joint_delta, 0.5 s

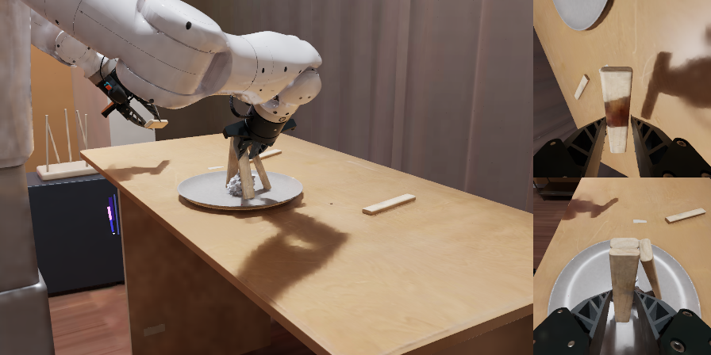R joints -42 -48 28 -80 20 17 61, 442 -53 91, 0 69 -73, 100 0 1, 24. L joints 42 2 -3 -131 20 29 -22, 368 281 115, 64 -9 -76, -70 33 -63, 24. Camera -84 -1067 370, 47 84 -27, 87 -49 -1

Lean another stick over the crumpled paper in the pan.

R500500500500500500500476 L526429517445263648725476
